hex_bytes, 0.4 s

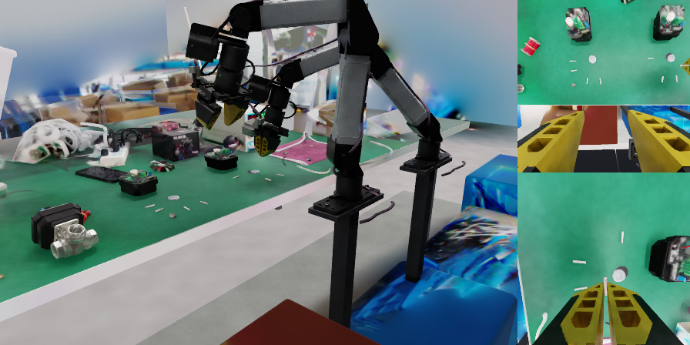R 12 336 1245, -29 95 -12, -77 -15 62, 3. L -94 198 1000, -26 93 26, 67 -2 74, 57. Camera 407, 0 30 95, 100 0 0

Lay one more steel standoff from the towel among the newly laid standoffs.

9B58288FB79683E7A1FFF80080080080080080065F
